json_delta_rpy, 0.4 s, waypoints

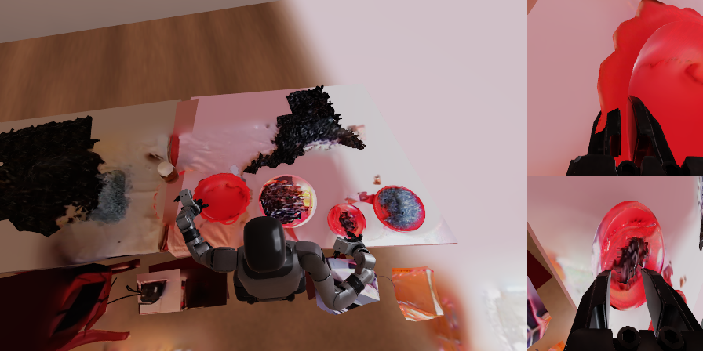R 110 -343 75, 73 5 -68, 66 -31 68, 26. L 329 286 52, 70 -16 -70, 15 -92 36, 6. Camera -194 7 1223, 47 -2 -88, -7 -100 -2

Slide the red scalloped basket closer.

{"right": {"position": {"x": -7.3, "y": -8.2, "z": -10.2}, "rotation": {"roll": -6.5, "pitch": -0.8, "yaw": 3.3}, "grip": 0.32}, "left": {"position": {"x": 21.3, "y": -15.0, "z": 4.4}, "rotation": {"roll": -0.9, "pitch": -1.4, "yaw": -1.0}, "grip": 0.00}}
